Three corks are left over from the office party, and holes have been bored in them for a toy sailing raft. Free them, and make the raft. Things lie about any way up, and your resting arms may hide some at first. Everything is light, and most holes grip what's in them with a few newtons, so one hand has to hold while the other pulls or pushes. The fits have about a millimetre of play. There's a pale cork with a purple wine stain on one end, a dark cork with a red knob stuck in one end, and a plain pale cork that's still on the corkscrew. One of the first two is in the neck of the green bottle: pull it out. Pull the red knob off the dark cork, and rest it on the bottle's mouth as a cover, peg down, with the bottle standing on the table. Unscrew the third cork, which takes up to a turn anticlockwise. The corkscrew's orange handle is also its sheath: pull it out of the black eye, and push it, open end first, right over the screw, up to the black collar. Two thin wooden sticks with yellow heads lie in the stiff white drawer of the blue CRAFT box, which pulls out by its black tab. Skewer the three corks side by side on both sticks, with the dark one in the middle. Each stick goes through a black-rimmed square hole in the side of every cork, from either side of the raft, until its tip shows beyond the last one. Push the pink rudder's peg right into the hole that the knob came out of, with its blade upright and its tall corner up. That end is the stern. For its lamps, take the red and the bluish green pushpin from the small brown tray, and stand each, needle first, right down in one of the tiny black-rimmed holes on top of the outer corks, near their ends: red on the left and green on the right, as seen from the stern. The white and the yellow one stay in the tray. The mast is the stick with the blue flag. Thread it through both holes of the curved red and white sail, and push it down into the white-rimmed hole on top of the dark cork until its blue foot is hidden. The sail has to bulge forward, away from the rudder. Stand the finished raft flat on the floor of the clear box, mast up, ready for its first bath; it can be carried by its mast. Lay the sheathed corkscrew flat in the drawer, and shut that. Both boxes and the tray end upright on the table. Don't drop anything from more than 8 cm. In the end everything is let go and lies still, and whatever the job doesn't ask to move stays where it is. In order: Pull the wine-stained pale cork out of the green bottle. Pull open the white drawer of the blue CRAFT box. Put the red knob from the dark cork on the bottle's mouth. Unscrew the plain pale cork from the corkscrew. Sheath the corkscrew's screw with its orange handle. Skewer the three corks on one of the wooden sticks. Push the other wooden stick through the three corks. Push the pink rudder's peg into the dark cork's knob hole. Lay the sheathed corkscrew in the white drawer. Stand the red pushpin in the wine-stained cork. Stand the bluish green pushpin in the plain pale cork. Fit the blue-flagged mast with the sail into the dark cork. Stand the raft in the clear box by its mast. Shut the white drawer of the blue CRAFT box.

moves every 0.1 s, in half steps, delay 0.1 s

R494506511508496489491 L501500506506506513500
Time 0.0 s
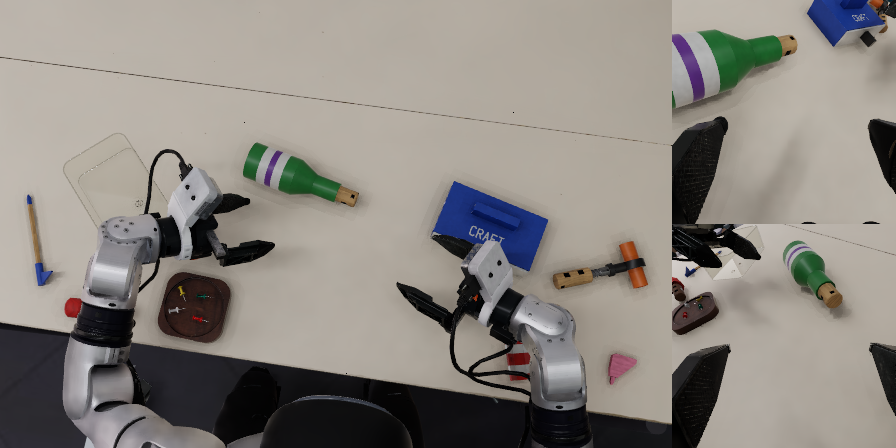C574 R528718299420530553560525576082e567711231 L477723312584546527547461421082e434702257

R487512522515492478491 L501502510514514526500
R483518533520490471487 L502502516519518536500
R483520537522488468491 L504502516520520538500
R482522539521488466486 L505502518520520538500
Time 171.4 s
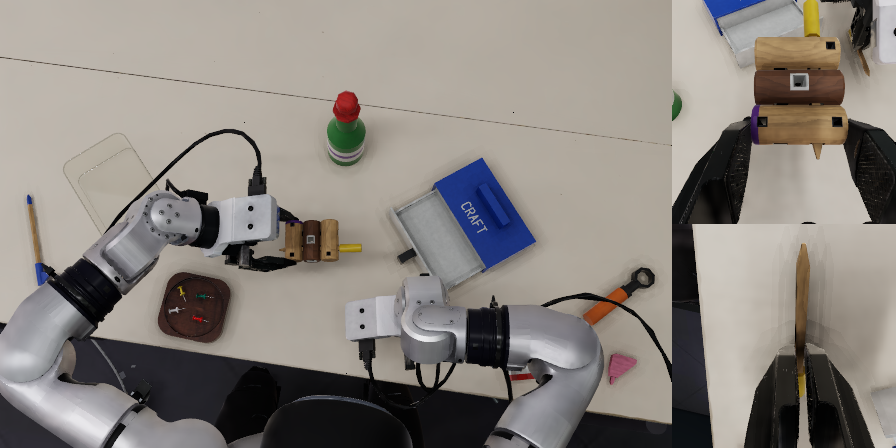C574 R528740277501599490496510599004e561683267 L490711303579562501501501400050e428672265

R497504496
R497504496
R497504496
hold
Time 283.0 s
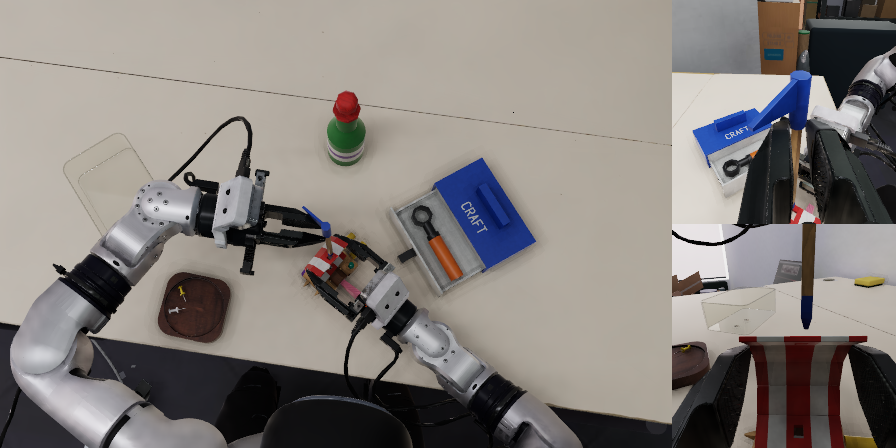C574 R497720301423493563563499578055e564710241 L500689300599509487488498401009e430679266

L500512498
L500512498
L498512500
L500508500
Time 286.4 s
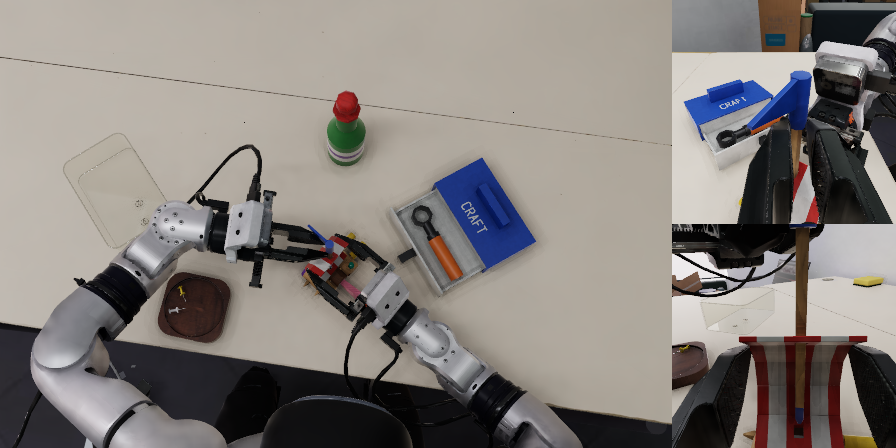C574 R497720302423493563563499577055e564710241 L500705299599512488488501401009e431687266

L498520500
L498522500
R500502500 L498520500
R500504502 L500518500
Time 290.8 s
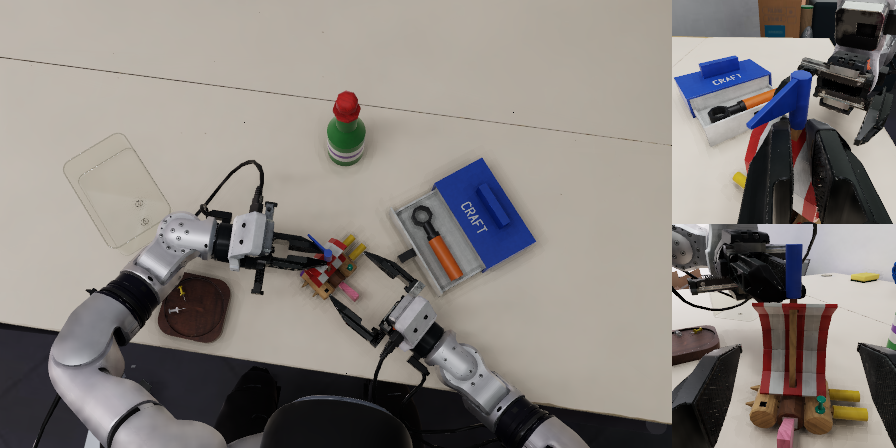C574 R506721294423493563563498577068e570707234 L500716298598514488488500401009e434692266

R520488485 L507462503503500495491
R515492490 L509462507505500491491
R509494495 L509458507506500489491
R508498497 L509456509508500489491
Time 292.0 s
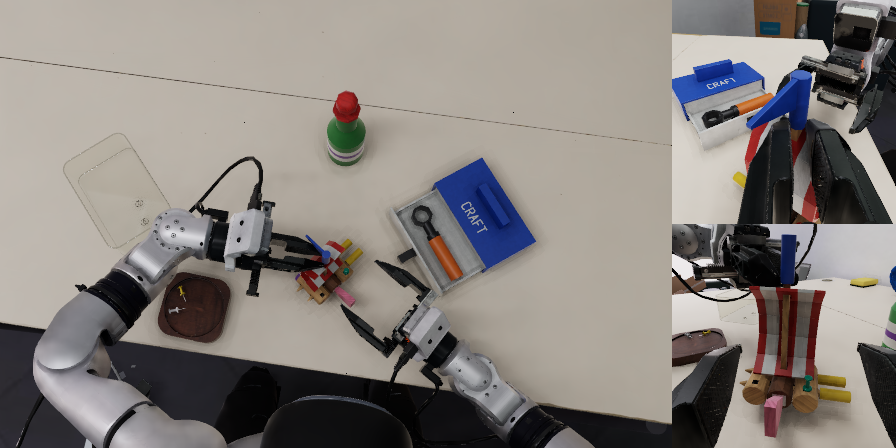C574 R509719291422492563563498578068e573704231 L499711297598516487487496401009e431688266

R504502499 L510470511509498491491
L507476507507498491491
L505484503505500493491
L502490502
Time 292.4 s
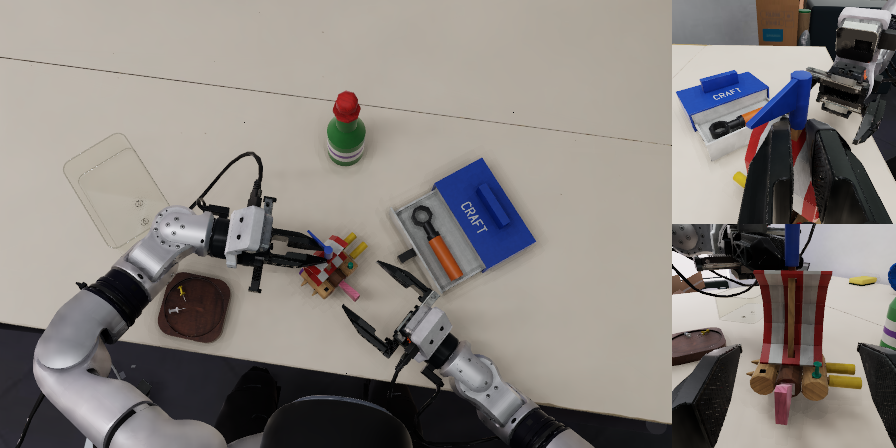C574 R510719291423492563563499577068e573704231 L500708298598513488488500401009e432688266

L500496502
hold
hold
hold
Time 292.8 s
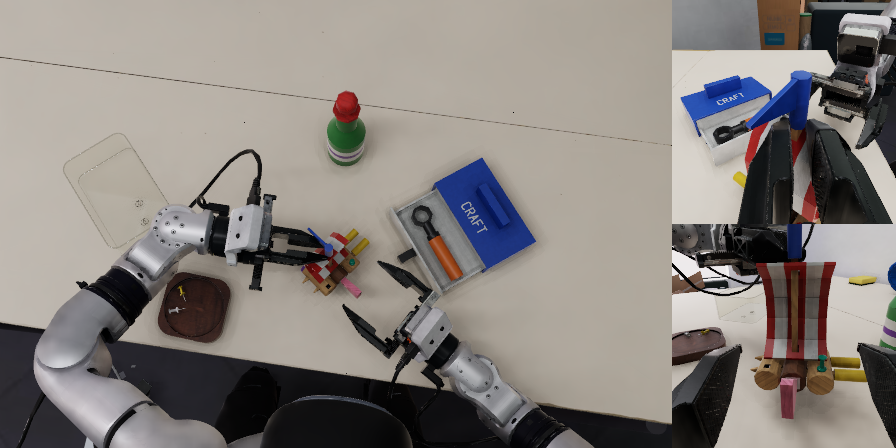C574 R510719291423493563563499577068e573704230 L500707299599512488488501401009e431687266

hold
R528502512491506491493 L481488507500488500491
R556504522484510484493 L460476514500474500491
R562504525479512483495 L455472513500472500491
R563500529482512487491 L455470513500474498491
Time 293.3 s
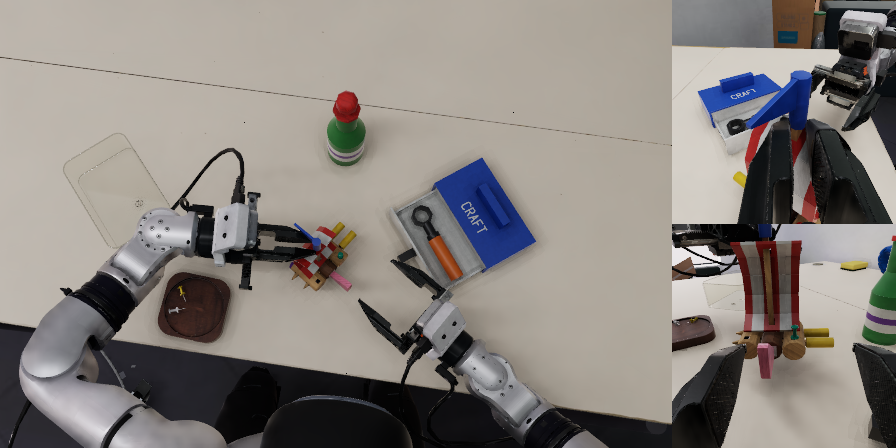C574 R516720293425502566566499575063e576699230 L495705300599513497497501400009e429685263

R569500528484512486491 L451470513500474498491
R577500531484512486494 L444472516500472498491
R554498524489510492500 L463480510500482498491
R556500526489510492492 L459480512499480496491
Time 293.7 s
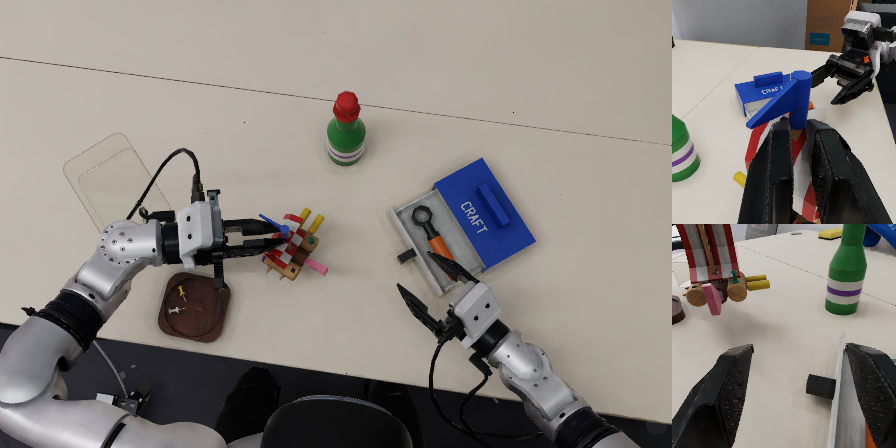C574 R528720297430515570571501570054e580691230 L487700303598513513513501401009e424678257

R565500529486510488492 L448478516500476498491
R584500536485514484495 L432476520500470500491
R561500527488510490500 L454480515502480498491
R561502529488512488491 L450482516500480498491
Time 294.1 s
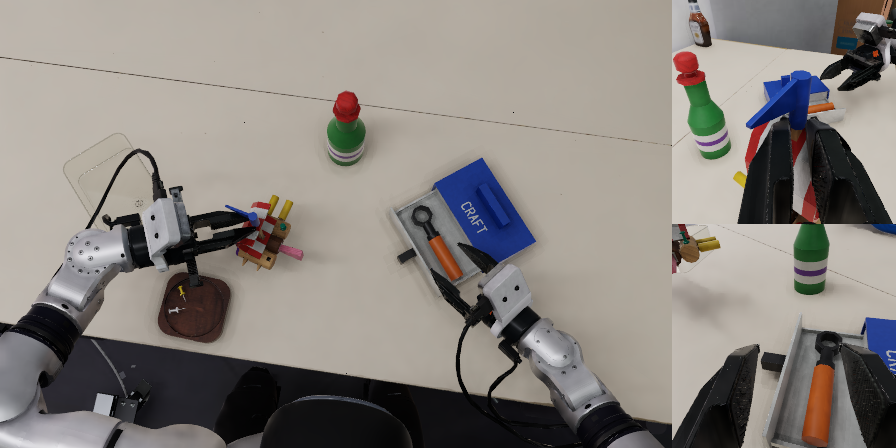C574 R539721301436526572575502566047e582685230 L478697306596512527527501404009e422673253

R570502534486514486491 L438482519500476500491
R585502540483516482494 L421482524500468502491
R563502529488512488500 L446488516500478500491
R555504528486514486500 L444488518500478500491
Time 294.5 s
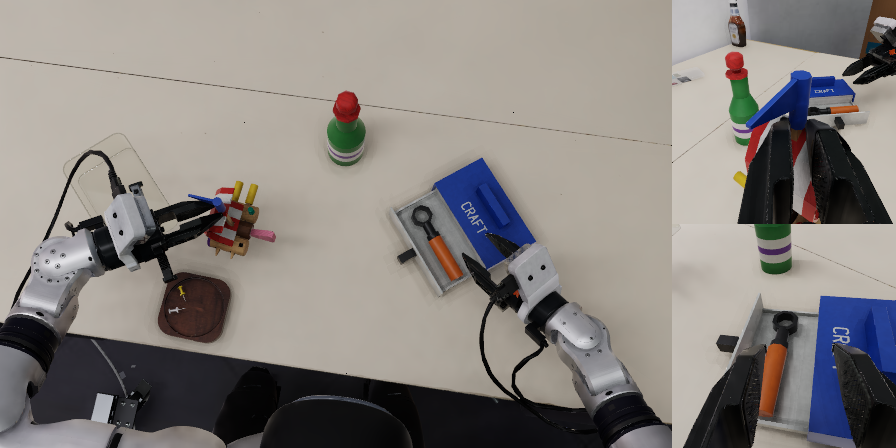C574 R549722305442537573579502561038e582682232 L468693309591511540541502409009e422668249

R553504532484516484500 L432490520498474500491
R560504538483518482500 L417490525498468502491
R544514538483518482500 L414492523498466502491
R524522537484516484500 L412494523498464502491
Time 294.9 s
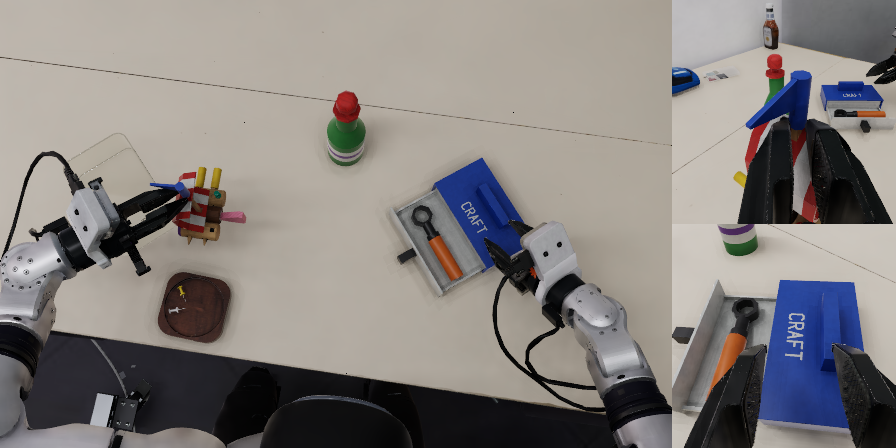C574 R556723310451548573583501555038e582681235 L457690313584510553553501415009e422664248

R515520534486512486500 L418496520498468502491
R519512521492510489500 L416500523498464502491
R518504511497506492500 L411506527499462504491
R515496508501504494500 L433508514497470505491
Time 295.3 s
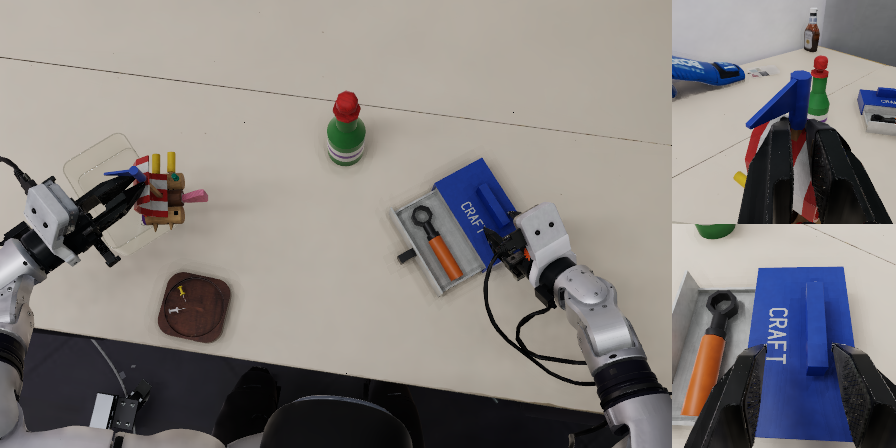C574 R557727314457556571586502551038e581682239 L445689317573509568568501427009e422663247

R511494508 L455502509498480502491
R511490508 L453496511500474500491
R509490509 L447476524510466501491
R509492509 L459474526512472500491
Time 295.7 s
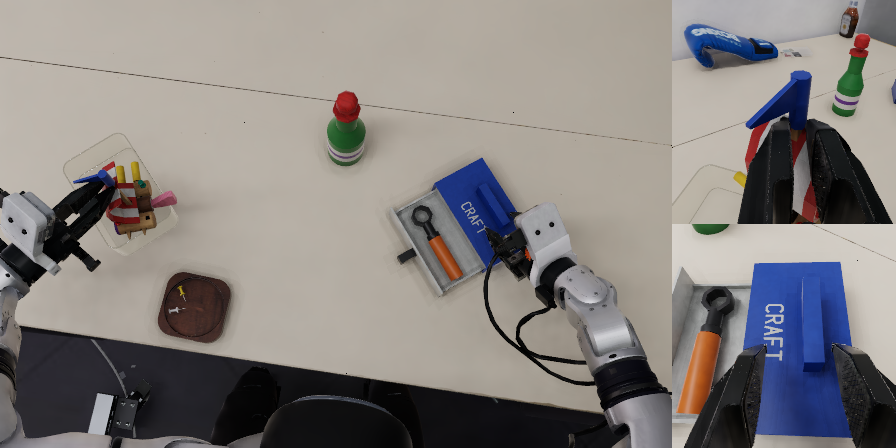C574 R558727314458557571586501550038e581682239 L434694317560515579580498440009e421664245

R507492507 L469478525512474502491
R505494503 L470508515505474503491
L469528507497472505491e493520481
L479518505499482504491e491524479
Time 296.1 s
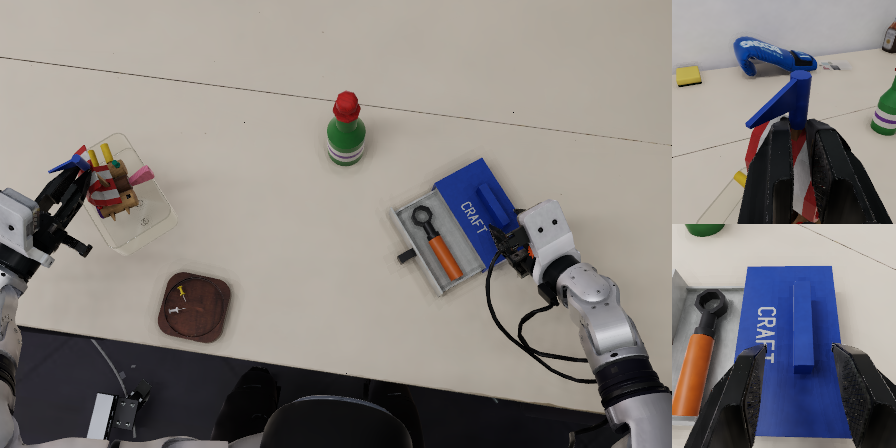C574 R559727315460557571587499550038e581682240 L428691321545508589589500455009e421665243

L490524501495488505491
L494522503497492505491
L494530499497490505491
L491532495495490505491
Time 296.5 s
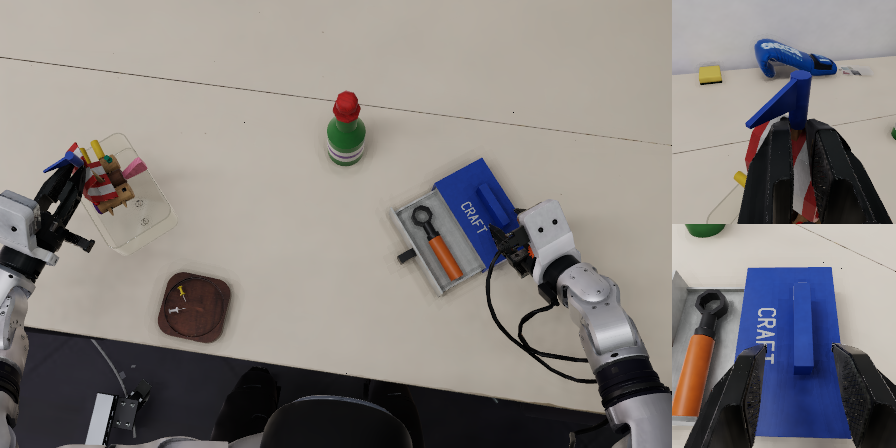C574 R559726315460557571587499550038e581682239 L426693322537507592593500463009e420668240

L493534495495490505491e496522484
L493528497495490505491e496524484
L498524498495494505491
L500514500495498507491
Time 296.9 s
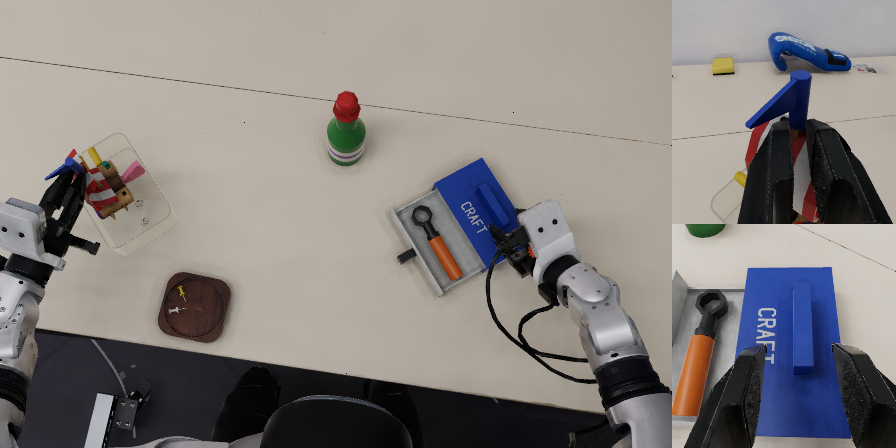C574 R559726315460557571587499550038e581682239 L425697322531508595595500469009e419672238

L498512498497500505491
L497512496497500505491
L499512496497500505491
L497512494495500505491
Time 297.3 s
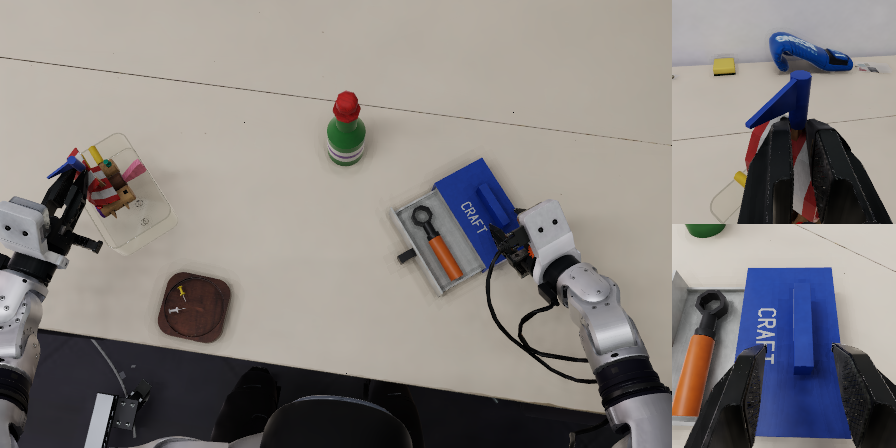C574 R559726315460557572587499550038e581682239 L425697322530508595595500470009e419673238

L497512494495500505491
L499506496
hold
hold
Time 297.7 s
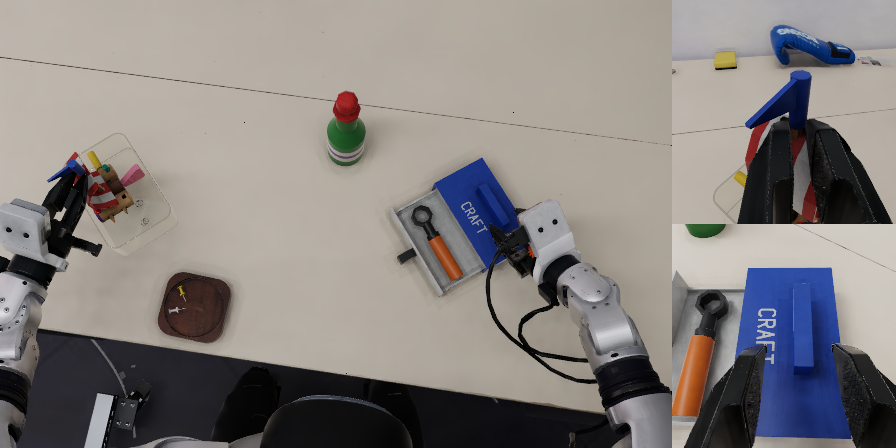C574 R559726315460557572587499550038e581682239 L425699322530511595595501470009e419672238

hold
hold
L499510496
L497518490502498498491
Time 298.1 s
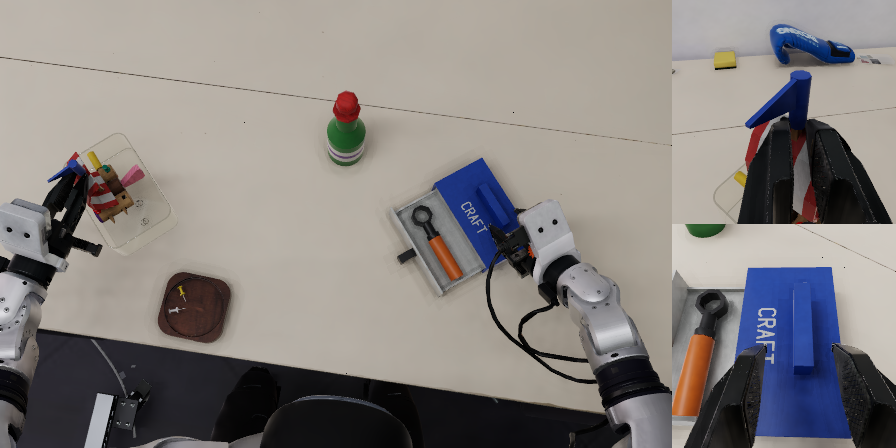C574 R559726315460557572587499550038e581682239 L425699322530511595595502470009e419673238

L497534492
L497544494
L498548498
L497554496
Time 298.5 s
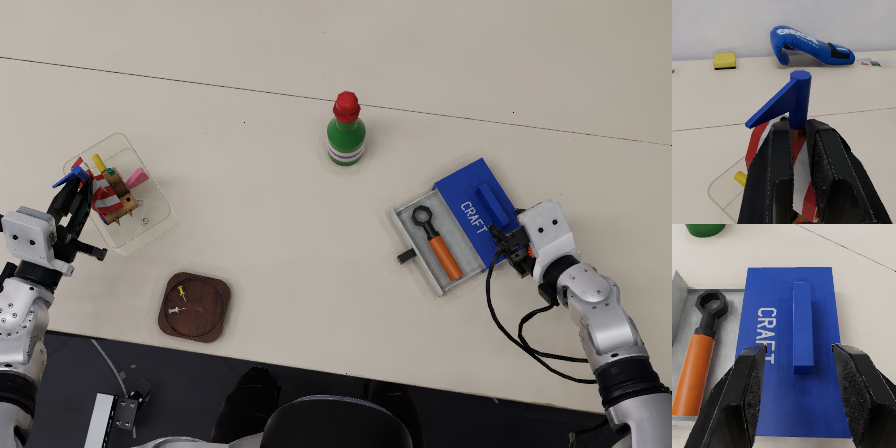C574 R559726315460557572587499550038e581682239 L425703321530508595595501470009e419678237

L499538496
L501532496
L502530498
L502528500
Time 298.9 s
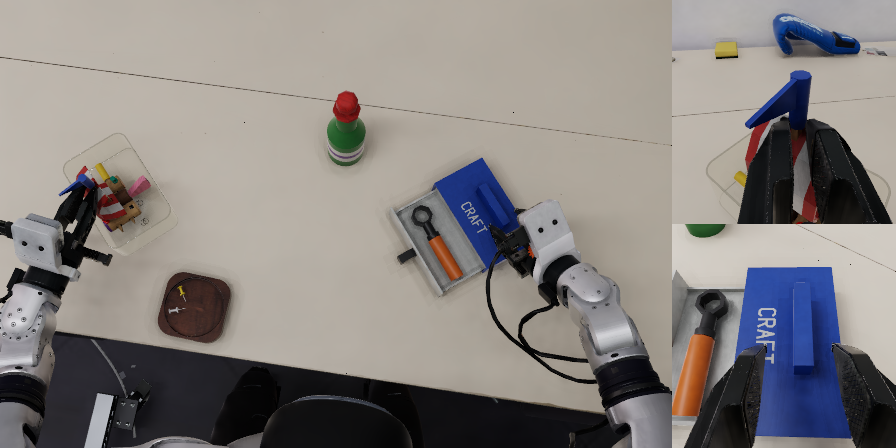C574 R559726315460557572587499550038e581682239 L424709321528509595596501471009e420683238

L502524500
L502522498
L502520498
L502520500
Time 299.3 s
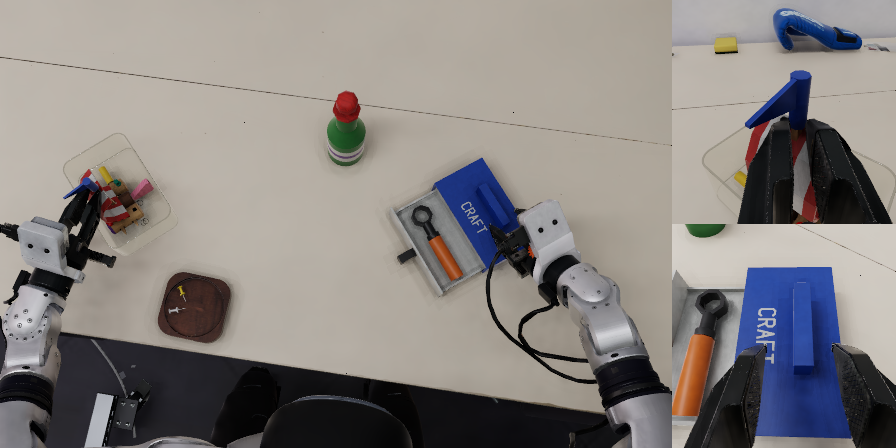C574 R559726315460557572587499550038e581682239 L424713321528509595596501472009e420686238

L502520500
L502514500
L504510497
L504506499
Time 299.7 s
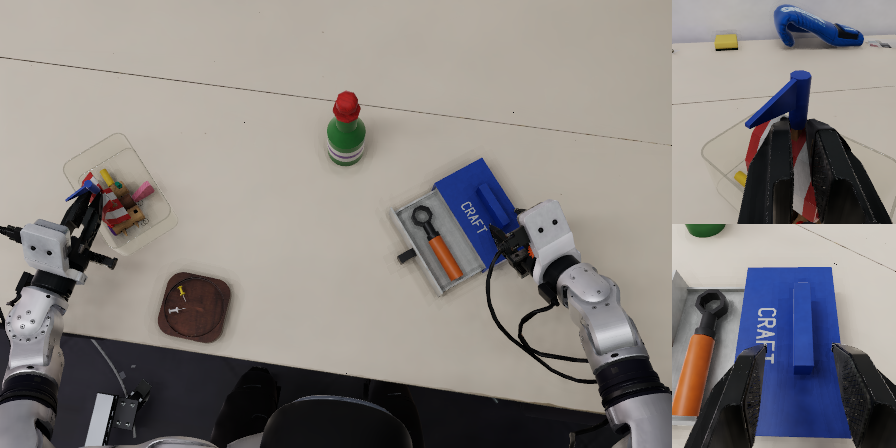C574 R559726315460557572587499550038e581682239 L424715321528509596596501472009e421688238

L504506499
L504506499
L504506499
L504506499
L502506498
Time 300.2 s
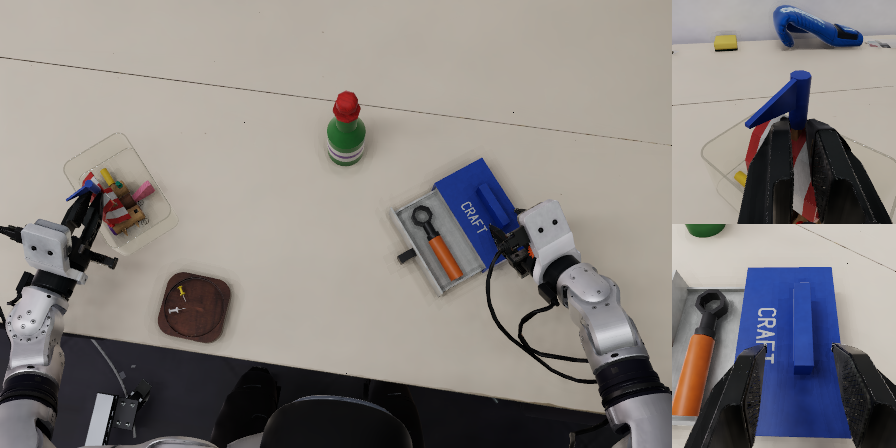C574 R559726315460557572587499550038e581682239 L424715321528509595596501471009e421688238

L502504498
L502504498
L502504498
L500504498
L500504498
L500504498
L500504498
L500504498
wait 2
L500500500498500500515
L500498500498500500515
L500496500500500500512
L499486504
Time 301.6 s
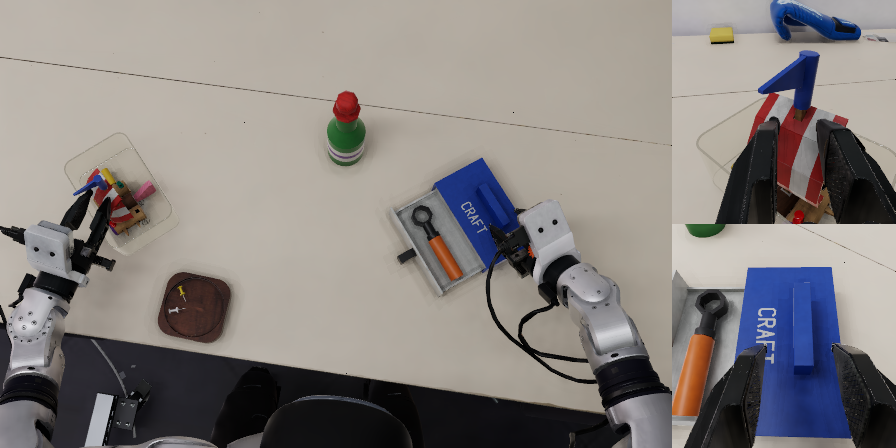C574 R559726315460557572587499550038e581682239 L424717320529512595596500470022e421688238

L493482493
L491476481
L484464460506498501500
L482446450510498501500
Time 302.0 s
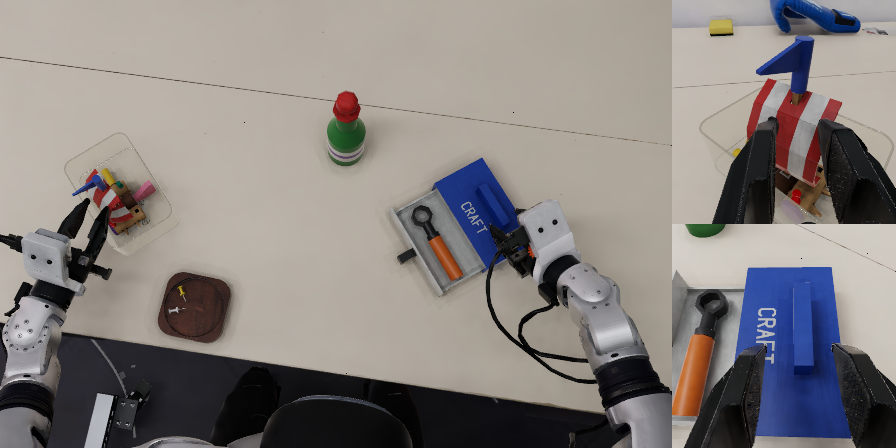C574 R559726315460557572587499550038e581682239 L423718316529515594596500471023e420685236

L501444455509510503500
L522450468507522505500
L550466482503526506505
L569480488501526506505
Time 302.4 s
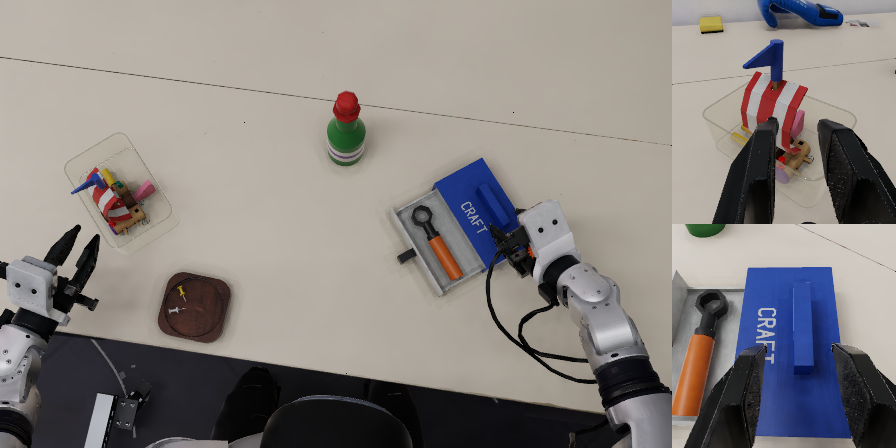C574 R559726315460557572587499550038e581682239 L424714307536519592593502463024e419677231

L581488490501524506500
L584496492501520506500
L584500494501518506500
L586502493501518506500
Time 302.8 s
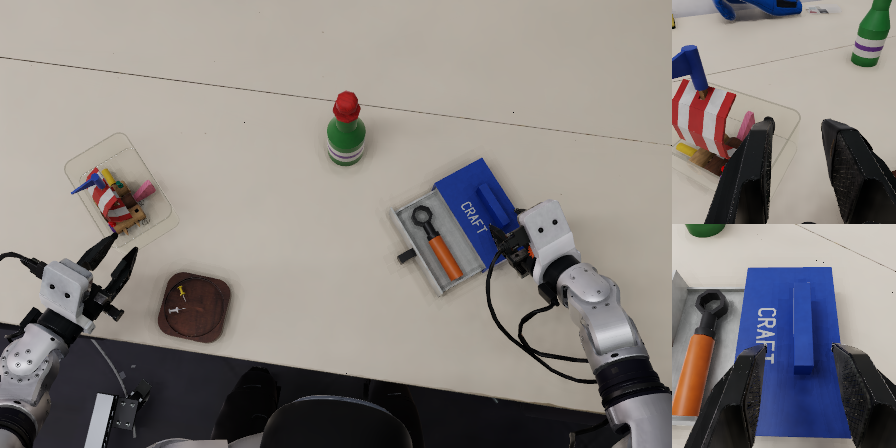C574 R559726315460557572587499550038e581682239 L437714304548524585587503450027e419672233

L560502495501512504500e500504500
L560504495501510504500e500508500
L566504498501510504500
L585506498501514504500
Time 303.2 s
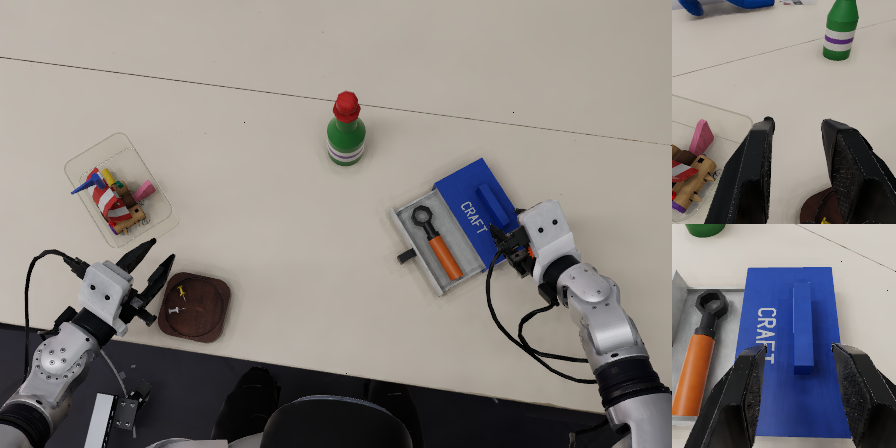C574 R559726315460557572587499550038e581682239 L449716302553527580583504444027e419672233

L558508495498510502500
L558510493498510502505
L566512494498510502505
L584514494498514502500
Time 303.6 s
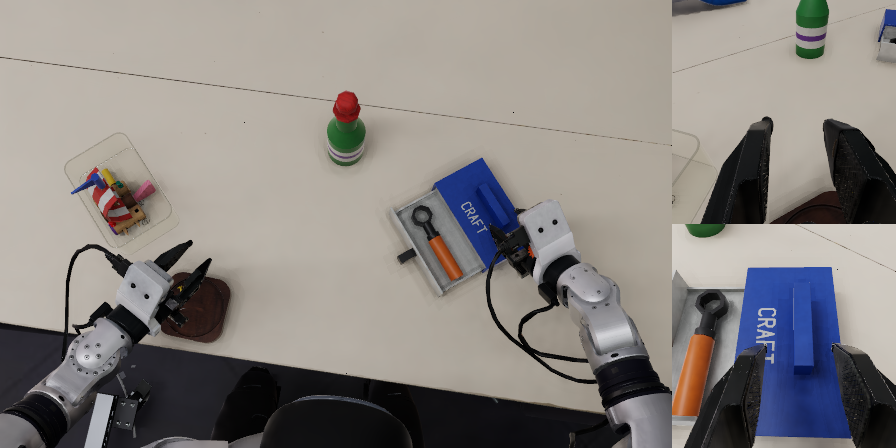C574 R559726315460557572587499550038e581682239 L460718302558530576578505438030e419674235

L560512493496510503500
L559516489495510505500
L568512492497510505500
L584512494498514502500
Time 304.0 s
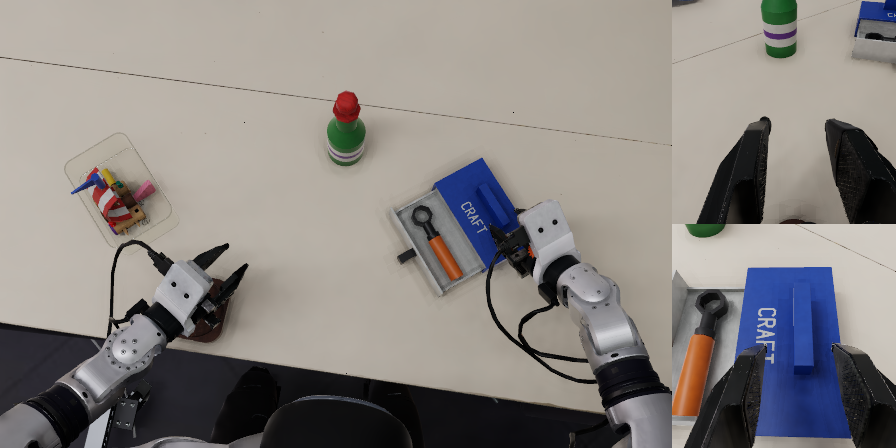C574 R559726315460557572587499550038e581682239 L472721301562533571574505433032e419680237

L560510493496510503500
L560512493497510505500
L568512494497512505500
L584514494497514505500
